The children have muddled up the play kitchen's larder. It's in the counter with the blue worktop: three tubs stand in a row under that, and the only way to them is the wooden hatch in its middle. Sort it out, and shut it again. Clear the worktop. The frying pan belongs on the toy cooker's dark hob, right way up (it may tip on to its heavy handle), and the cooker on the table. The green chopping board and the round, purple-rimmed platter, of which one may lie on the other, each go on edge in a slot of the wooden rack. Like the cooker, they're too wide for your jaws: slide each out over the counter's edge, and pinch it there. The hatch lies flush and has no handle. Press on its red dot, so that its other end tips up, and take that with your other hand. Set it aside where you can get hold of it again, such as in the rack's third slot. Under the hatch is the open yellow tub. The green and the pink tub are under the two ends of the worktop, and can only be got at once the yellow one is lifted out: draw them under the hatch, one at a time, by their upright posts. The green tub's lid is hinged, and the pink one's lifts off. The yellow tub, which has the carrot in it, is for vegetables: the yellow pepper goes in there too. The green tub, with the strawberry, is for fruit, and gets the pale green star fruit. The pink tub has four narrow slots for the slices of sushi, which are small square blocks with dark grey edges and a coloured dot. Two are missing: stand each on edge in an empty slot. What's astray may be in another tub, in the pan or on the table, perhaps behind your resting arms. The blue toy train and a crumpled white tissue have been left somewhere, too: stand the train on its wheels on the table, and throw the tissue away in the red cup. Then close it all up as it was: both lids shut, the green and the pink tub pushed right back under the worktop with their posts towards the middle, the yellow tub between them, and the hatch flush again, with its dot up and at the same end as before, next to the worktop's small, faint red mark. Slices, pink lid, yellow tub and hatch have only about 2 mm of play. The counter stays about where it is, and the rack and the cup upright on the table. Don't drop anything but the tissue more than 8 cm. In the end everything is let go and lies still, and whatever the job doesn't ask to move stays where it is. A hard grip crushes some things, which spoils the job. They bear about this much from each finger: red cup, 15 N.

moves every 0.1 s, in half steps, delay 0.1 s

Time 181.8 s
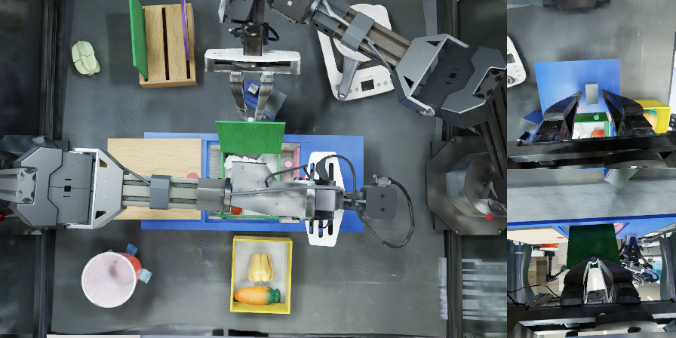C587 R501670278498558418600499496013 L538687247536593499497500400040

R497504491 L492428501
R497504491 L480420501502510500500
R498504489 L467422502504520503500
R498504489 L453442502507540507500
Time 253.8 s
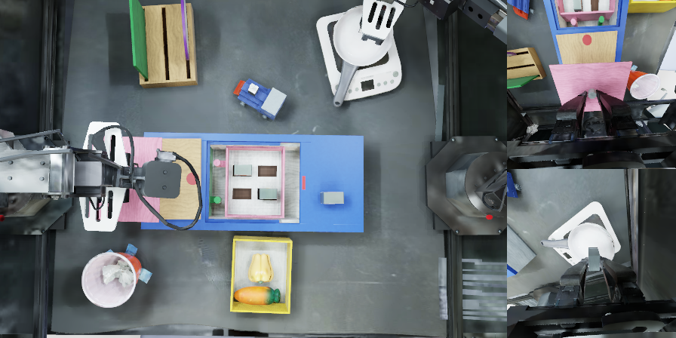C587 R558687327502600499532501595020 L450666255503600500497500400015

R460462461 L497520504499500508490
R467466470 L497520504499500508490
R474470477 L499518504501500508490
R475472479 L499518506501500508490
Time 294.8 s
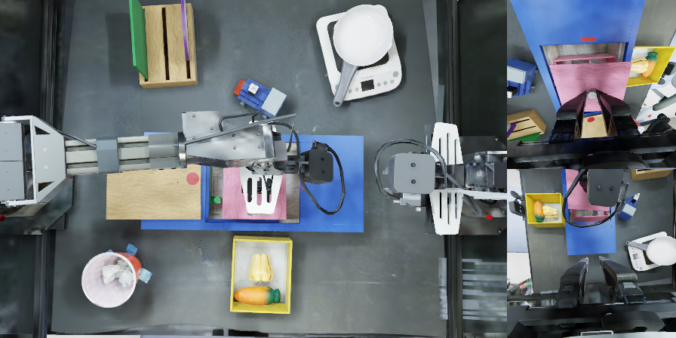C587 R555661254453588500503501600021 L503685255500598482499482402015

R496512499
R494512499
R496512499
R494512499
R494510499
R496512499
R496512499
R496512499
R494510499
R494510499 L498504498
R496510499 L497512495498500498490
R494510499 L495514495
R496512499 L491516494
R496512499 L490514496
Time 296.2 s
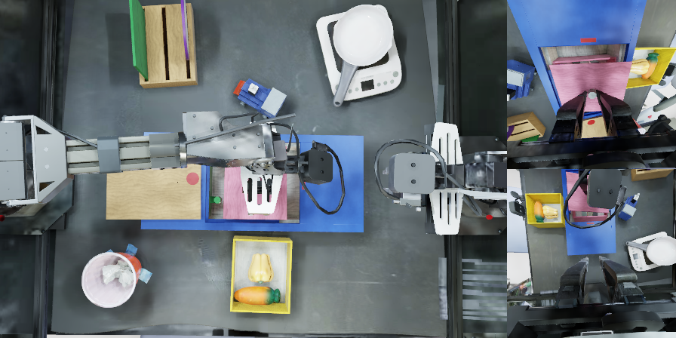C587 R555661254453588500503501600021 L504687255501598481498481402015

R496512499 L492514497
R496512499 L494512497
R494512499 L492514497
R496512499 L492516497
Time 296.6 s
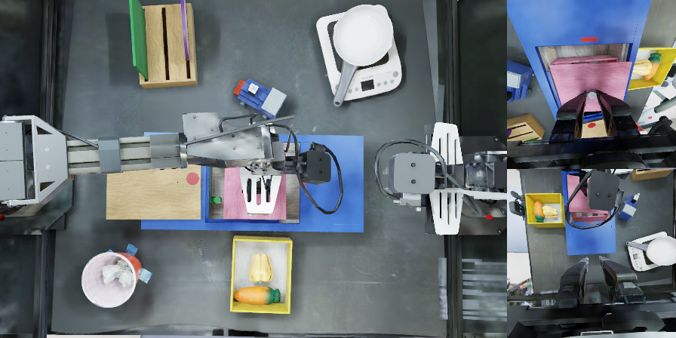C587 R555661254453588500503501600021 L504689255501598481499481402015

R496512499 L492518497
R496512499 L492520497
R494512499 L492522497
R496512499 L492522497
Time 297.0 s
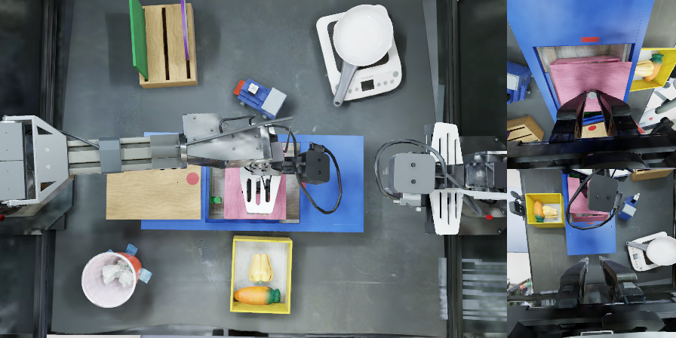C587 R555661254453588500503501600021 L504690255502598481498481402015

R496510499 L492518499
R496512499 L490512496
R496512499 L491510503
R494512499 L491510505
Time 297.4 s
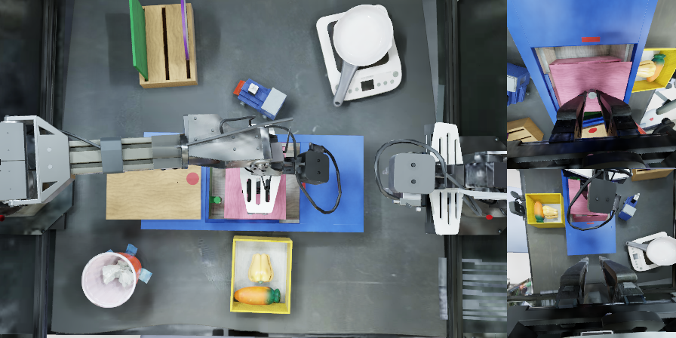C587 R555661254453588500503501600021 L504692255502598481498481402015

R494510499 L492512511
R496508499 L490512510
R496508499 L490510508
R496510499 L490510508
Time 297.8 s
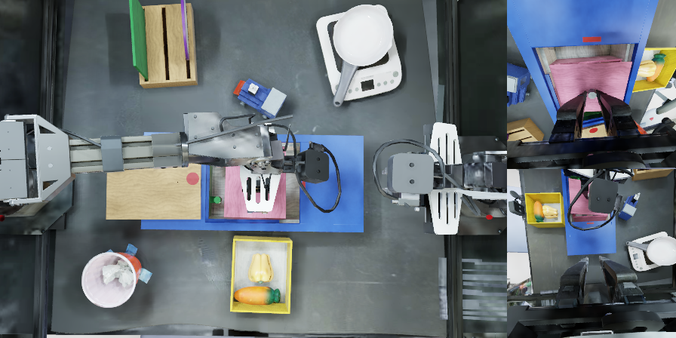C587 R555662254453588500503501600021 L504692255502598481498481402015

R496510499 L490516508
R496510499 L492522509
R496508499 L490528508
R496508499 L490528508
R496510499 L500500500500500500490
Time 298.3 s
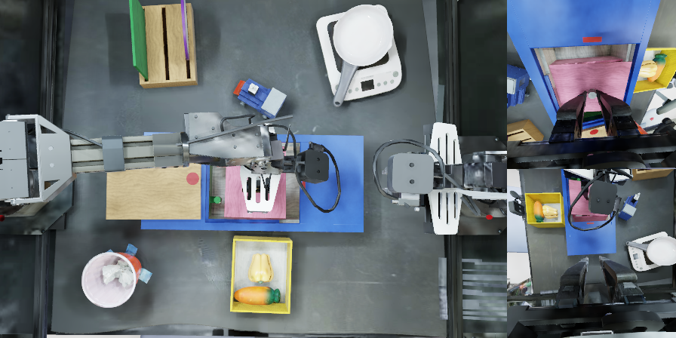C587 R555662254453588500503501600021 L504693255502598481498481402015

R496508499 L500500500
R496508499
R496510499
R496510499 L498504502
R496510499 L497504504
R496510499 L495506507498500502490
R498506500 L494506509
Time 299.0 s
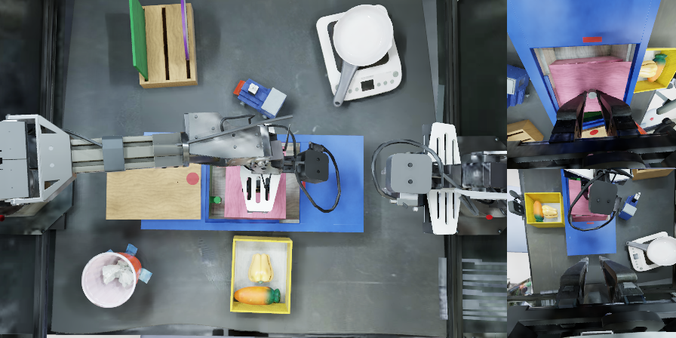C587 R555662254454589500503501600021 L504693255502598480498480402015

R500504500 L494504513
L492504513498498500490
L494506511504498501490
L492508513508498499490
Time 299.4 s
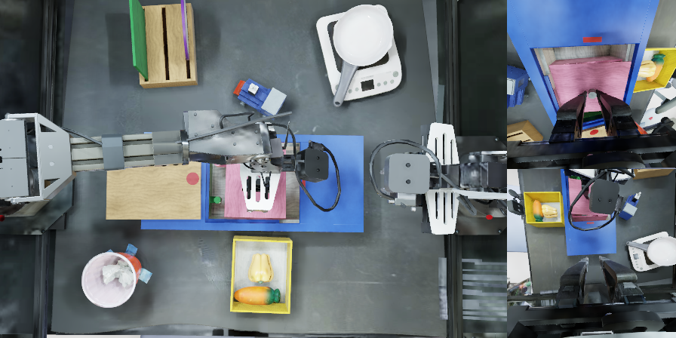C587 R555662254454589500503501600021 L504693255503598479498479402015

L492512513514498500490
L492514513516500503490
L492512513516500503490
L492518513516500503490
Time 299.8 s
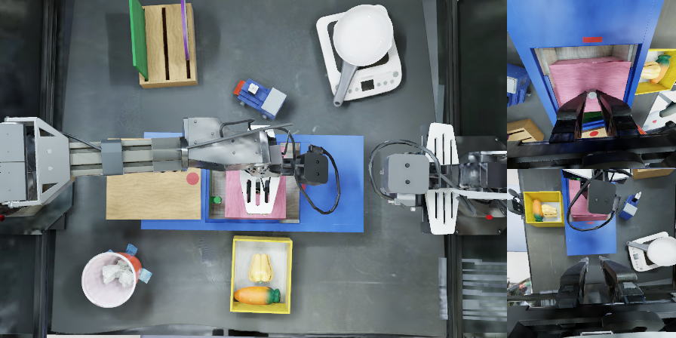C587 R554662254454589500502501600021 L504693255503599484498485401015

L492520513516500501490
L492520513516500501490
L493516515512498502490
L494512513508498501490
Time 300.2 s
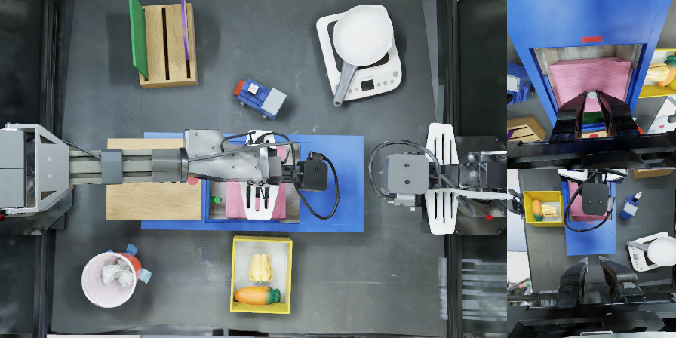C587 R554662254454589500502501600021 L504695255503600492498492400015

L492512513
L494512513
L494510511
L494510511
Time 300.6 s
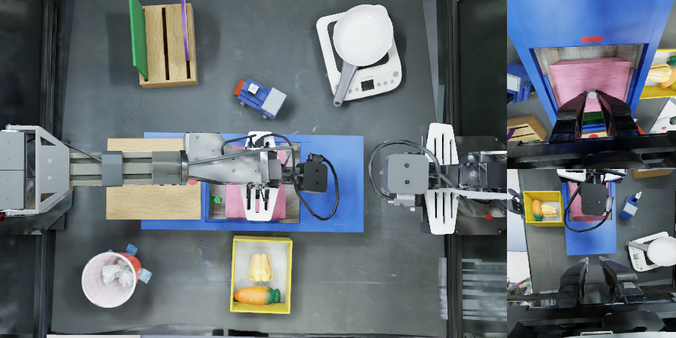C587 R554663254454589500502501600021 L504695255503600493498493400015

L494510509
L497510508
L495510507
L495510505
L495512507
L495514507
L500500500500500500490
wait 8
L498502502498500498490
L498502502497500495490
L495502503497498493490
L493500503495500493490
L491500507
L490500508
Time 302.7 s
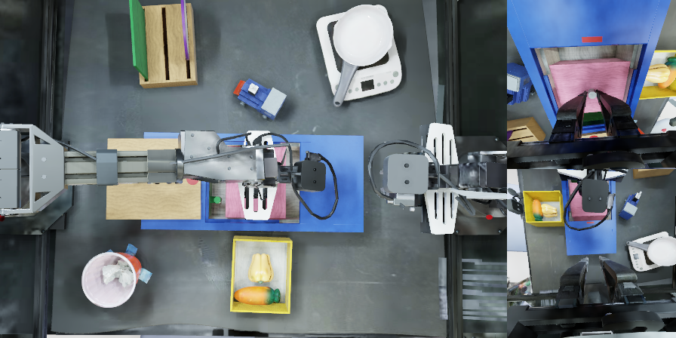C587 R555663254455589500502501600021 L504695255507599492498492400015

L488500510
L486498512
L485500514
L485500514
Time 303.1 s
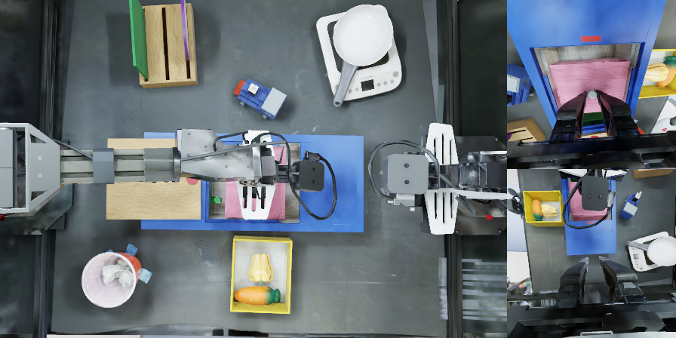C587 R555663254455589500502501600021 L504695255508599491497491400015

L485502516502498502490
L485504516503496505490
L487502516505496507490
L487502514505498507490
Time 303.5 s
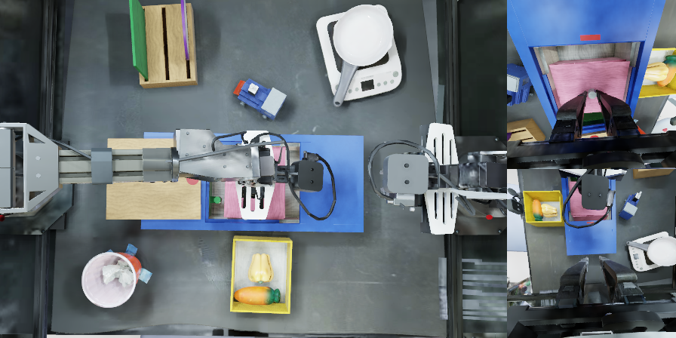C587 R555663254455589500502501600021 L503695255508599491497491400015

L488508512507498507490
L491510515507498507490
L492512513505498507490
L494510513
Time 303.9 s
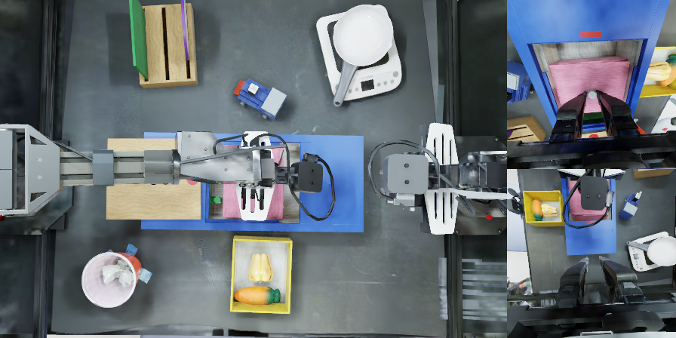C587 R555663254455589500502501600021 L503695255506600492497493400015

L496512511
L497512508
L499510508
L501508506
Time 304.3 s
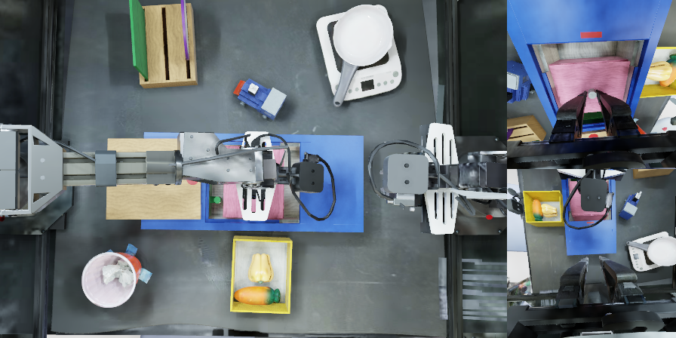C587 R555663254455589500502501600021 L503695255505600493498493400015

L499508504
L499506504
L499506506
L499506506
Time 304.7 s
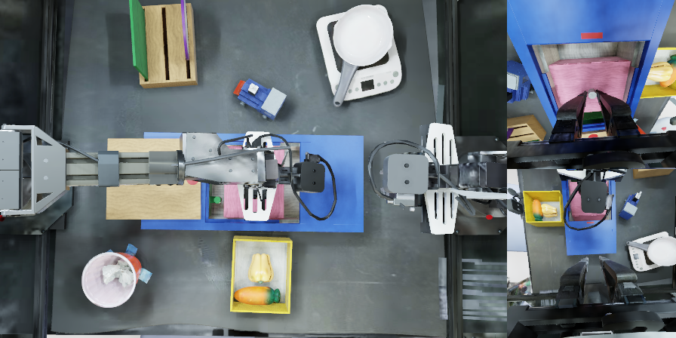C587 R555663254455589500502501600021 L503695255504600493498493400015

L500500500500500500490
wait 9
L508498501
L516498501
L522498500
L522498500
L522496500
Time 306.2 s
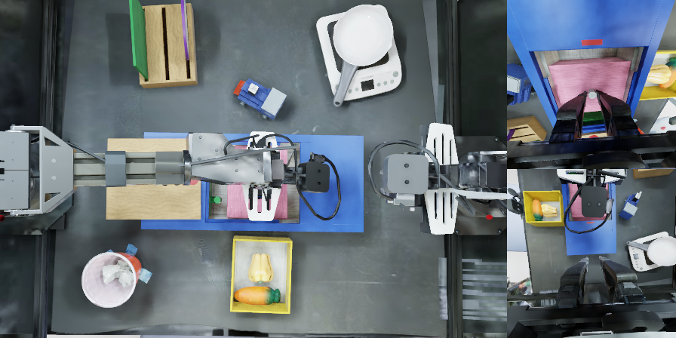C587 R555663254455589500502501600021 L505695255503600493498493400015

L522500500
L518502501
L520506501
L520504501
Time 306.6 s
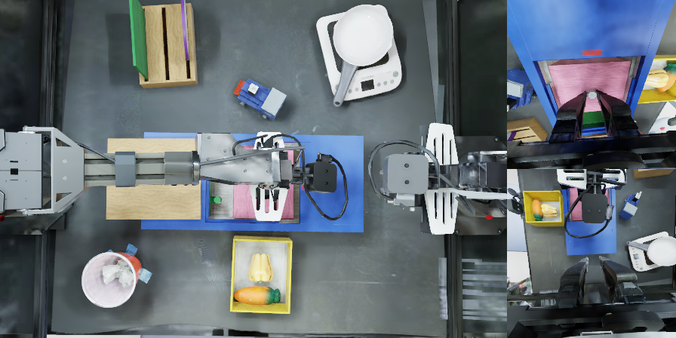C587 R555663254455589500502501600021 L508695255503600493498493400015

L518508501
L512506502
L508506501
L506504501
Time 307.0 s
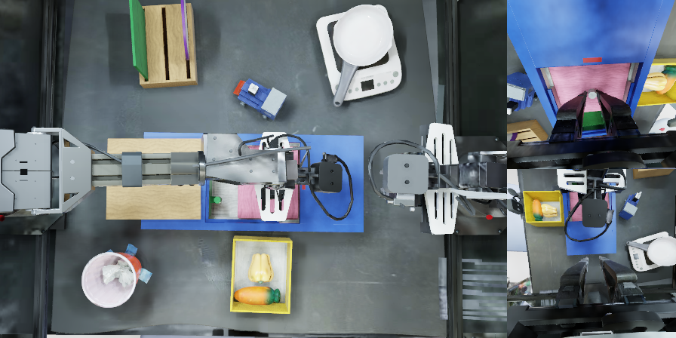C587 R555663254455589500502501600021 L510695255503600493499493400015

L504504501
L500500500
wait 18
L502500500500500500516
L500500500500500500516
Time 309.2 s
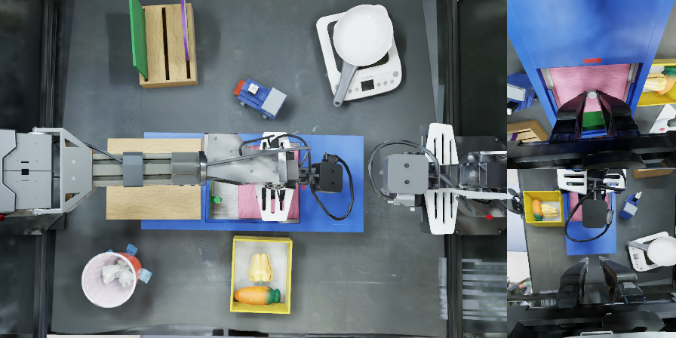C587 R555663254455589500502501600021 L510695255503600493499493400016

L502502502500500500513
hold
hold
hold
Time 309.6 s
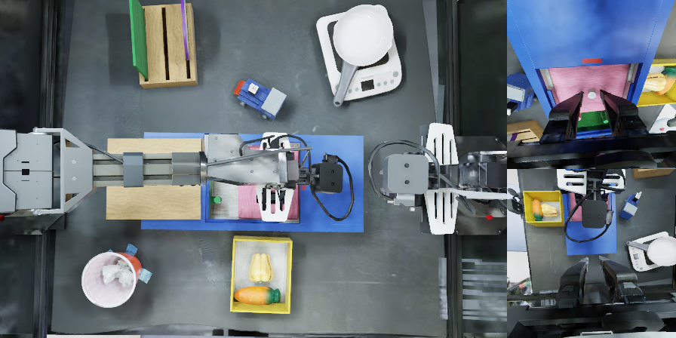C587 R555663254455589500502501600021 L510695254503600493498493400030

hold
L498474502
L498446502
L470446499502500490486
L443454500506500479486
L440462498504500474492
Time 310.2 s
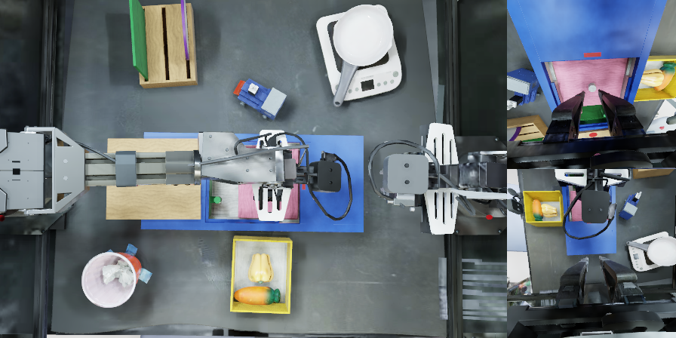C587 R555663254455589500502501600021 L507691255504600494498494400021

L432480494504502474483
L422496491506502475484
L424502491506502477500
L449528487503504484500
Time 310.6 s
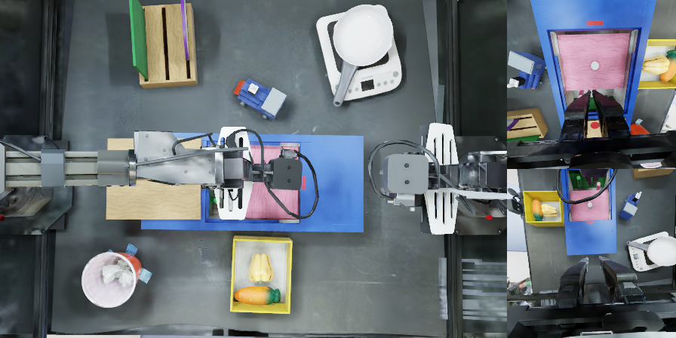C587 R555663254455589500502501600021 L496689257519598498499498400000

L472554487501504494500
L488564488
L496562485500502500500
L515542486500502490500
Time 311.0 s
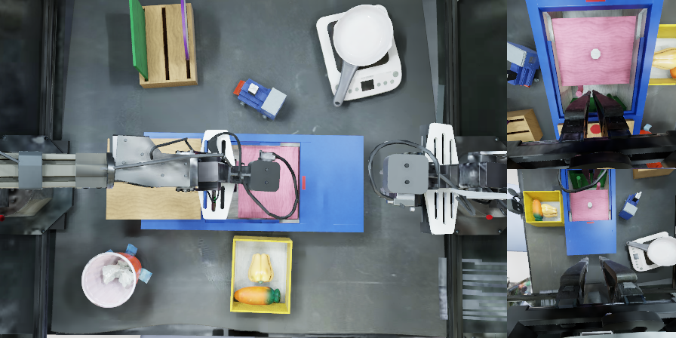C587 R555663254455589500502501600021 L492696257525597499498500400000

L527524484499504484500
L531512485499502484500
L517510485499502492500
L513508484499502492500
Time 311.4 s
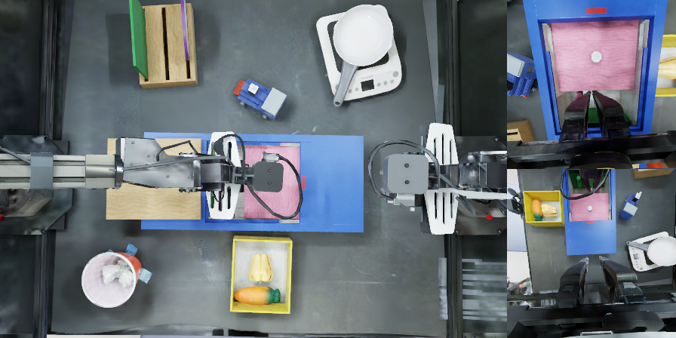C587 R555663254455589500502501600021 L497699257534594500498500400000

L515506486499502492500
L515506484499502492500
L513508486499502494500
L513508486499504494500
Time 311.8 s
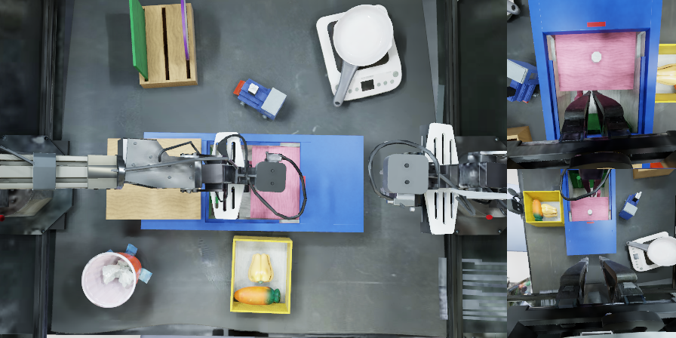C587 R555663254455589500502501600021 L500699257539592500499501400000

L515506486497502491500
L515504484497502491500
L509504485
L500506488
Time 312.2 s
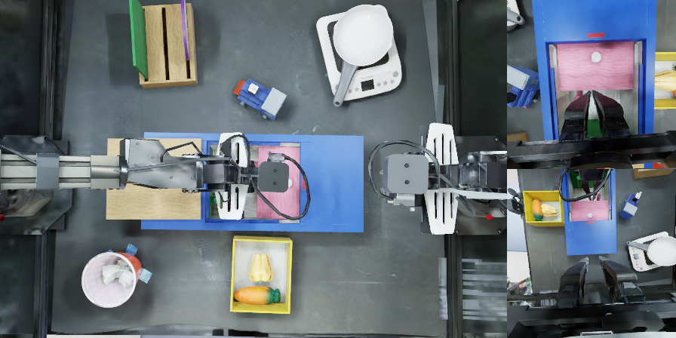C587 R555663254455589500502501600021 L503698257544590500499500400000

L498506487
L496506487
L496506489
L496508487
L494508489
L494508489
L496508487
L496508487
L496508487
L496506489
L496506487
L494508489
L494506487
L496506489
L496506489
L494506487
L494506489
L494506489
L494506489
L494506489
